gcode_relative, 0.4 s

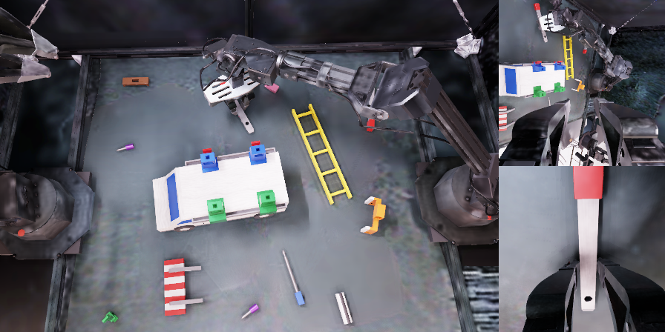R 254 33 13, 1 0 -100, 43 -90 1, 15. L 69 250 475, 26 -71 -66, 16 -64 75, 27. Camera -188 29 822, 34 -2 -94, -3 -100 1

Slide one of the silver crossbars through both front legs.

T1 G91 G1 X1.0 Y0.1 Z2.6 A0.1 B0.2 C-0.1 S0.0
T2 G91 G1 X0.0 Y0.0 Z0.0 A0.0 B0.0 C0.0 S28.0
